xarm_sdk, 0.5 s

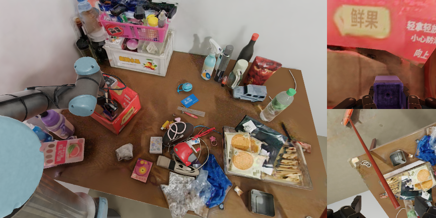R 372 -372 434, 47 -1 -88, 3 100 1, 88. L 431 467 65, 0 0 -100, 1 -100 0, 45. Camera 231 5 809, 42 30 -86, 58 -81 0
right.set_servo_cartesian([371.6, -372.0, 433.8, 179.5, 27.8, 178.0])
right.set_gripper_position(849)
left.set_servo_cartesian([430.9, 467.3, 65.3, -179.9, 0.2, 0.6])
left.set_gripper_position(441)

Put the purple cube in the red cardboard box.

right.set_gripper_position(850)
left.set_servo_cartesian([430.6, 467.1, 57.4, -180.0, 0.3, 0.6])
left.set_gripper_position(54)
